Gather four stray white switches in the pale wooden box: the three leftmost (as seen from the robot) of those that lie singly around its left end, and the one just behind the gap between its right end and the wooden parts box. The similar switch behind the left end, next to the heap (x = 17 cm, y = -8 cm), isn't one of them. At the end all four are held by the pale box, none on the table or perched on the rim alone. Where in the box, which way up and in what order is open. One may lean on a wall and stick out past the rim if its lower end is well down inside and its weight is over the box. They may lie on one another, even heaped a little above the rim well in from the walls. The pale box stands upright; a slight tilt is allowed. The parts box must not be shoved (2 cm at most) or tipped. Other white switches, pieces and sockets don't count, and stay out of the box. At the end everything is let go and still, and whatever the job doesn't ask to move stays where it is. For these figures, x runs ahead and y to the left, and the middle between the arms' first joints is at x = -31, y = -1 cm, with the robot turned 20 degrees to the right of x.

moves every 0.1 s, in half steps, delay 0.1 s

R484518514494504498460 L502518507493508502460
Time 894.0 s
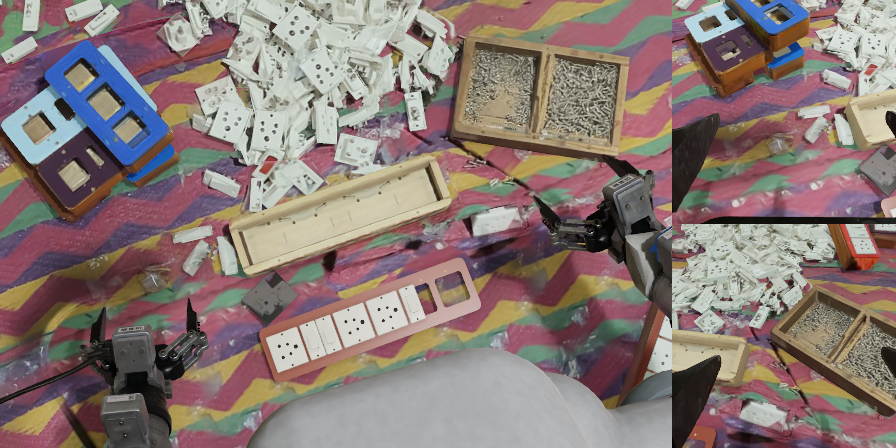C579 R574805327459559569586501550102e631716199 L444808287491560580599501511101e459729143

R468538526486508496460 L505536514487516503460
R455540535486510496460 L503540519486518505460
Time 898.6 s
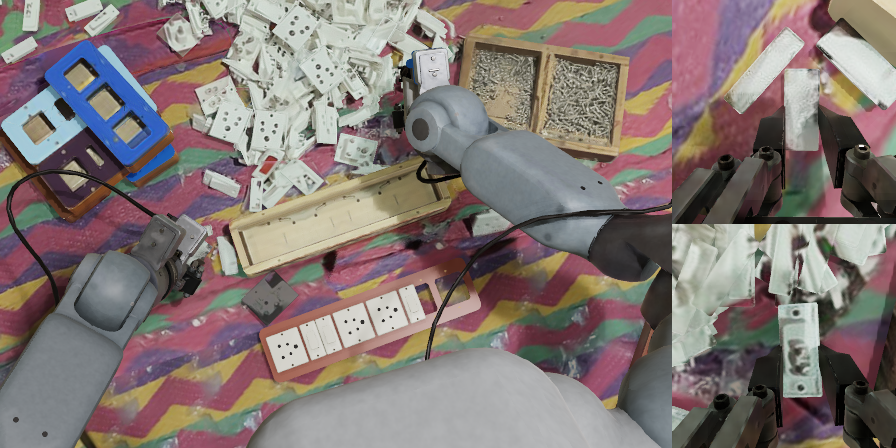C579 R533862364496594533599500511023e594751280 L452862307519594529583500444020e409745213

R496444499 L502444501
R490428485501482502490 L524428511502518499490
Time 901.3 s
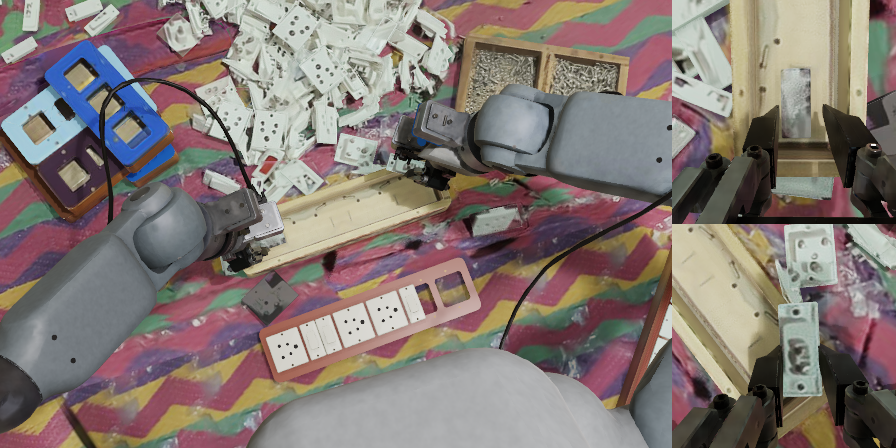C579 R528849338467594508526501597023e616718302 L477852313532594512533500406028e407738240

R499500481500468500490 L482482499498504499500
R497510474500466500490 L470484502500504500508
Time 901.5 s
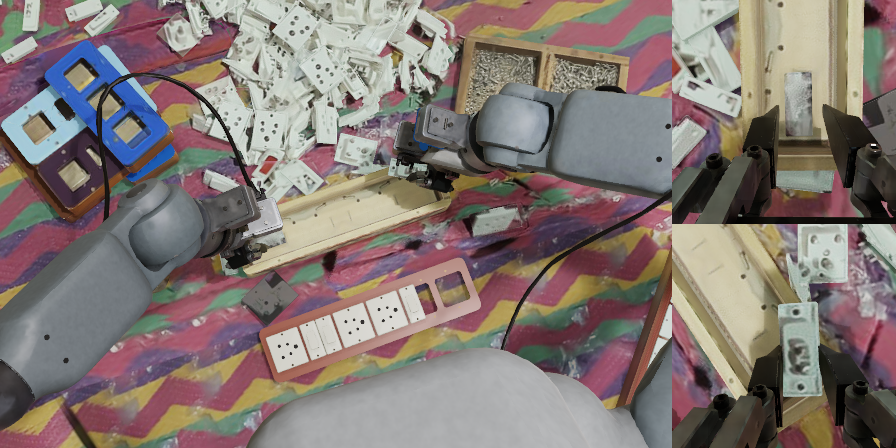C579 R528849335466594504514501599023e615717303 L475851312533594510532499405028e405737240

R499520473500466500490 L471484507502504501508
R499540479500480500490 L470492502500504500505
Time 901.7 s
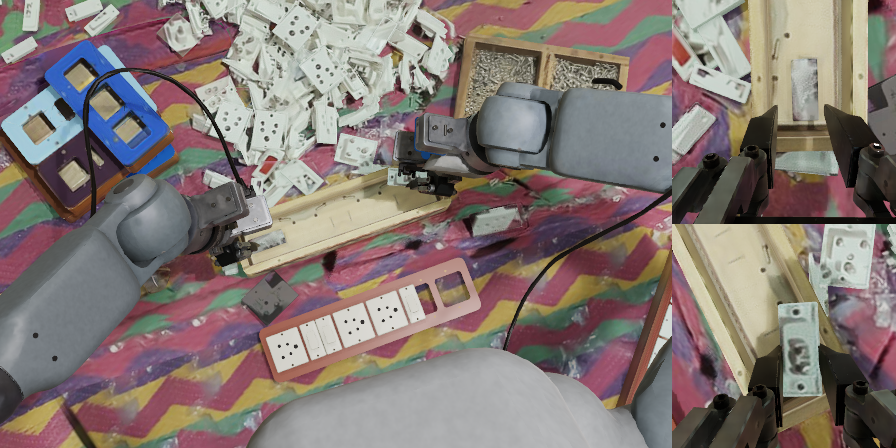C579 R527851332466594499501501600023e613717305 L472850313532594510531500405035e403735239

R504556495 L472496505
R505548497 L464502503
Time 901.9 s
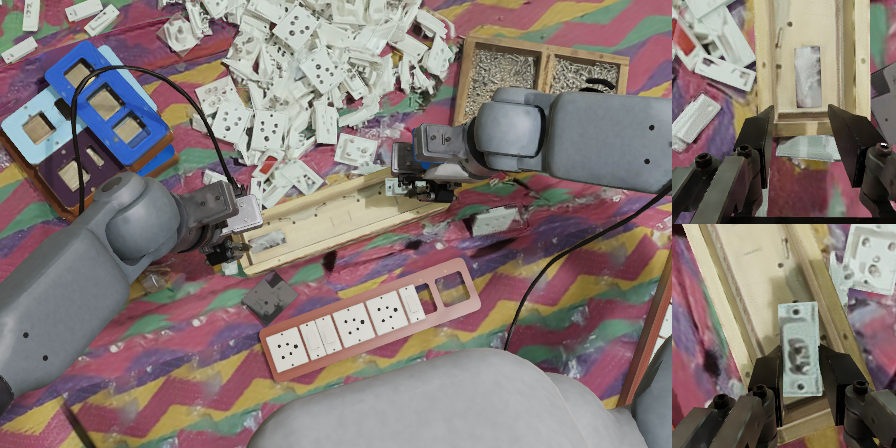C579 R527856331466594499499501600023e611719305 L469849313533594510530500405036e402734239

R506532500 L462504502500504500500
R503516505501500498514 L464504503
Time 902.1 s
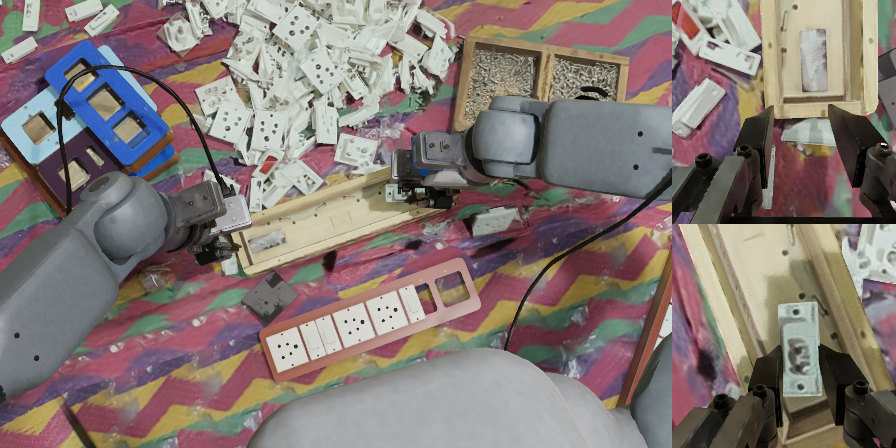C579 R528859331466594499499501600023e609721305 L466849313534594510529500404036e401733239

R499508502501500498509 L464504505
R499474502500500500506 L466504501499502502500
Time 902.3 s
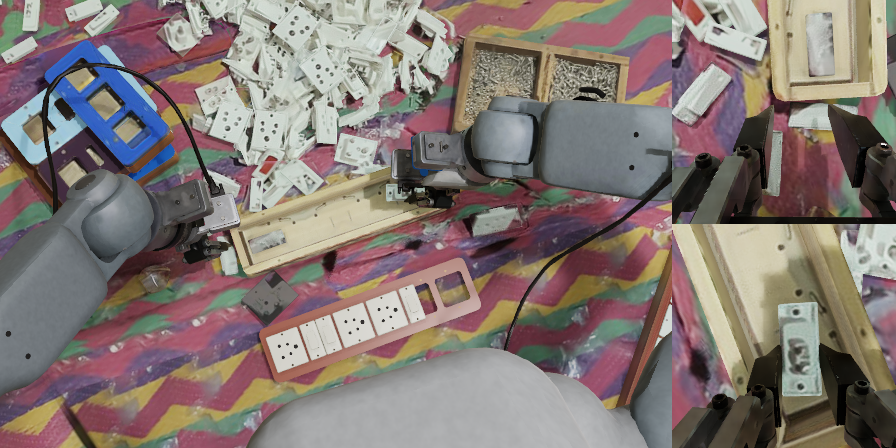C579 R527860331467594499499501600031e609721305 L462850314533594510528500404036e400732239

R500442500 L468504504
R497448503 L479502502500502500500
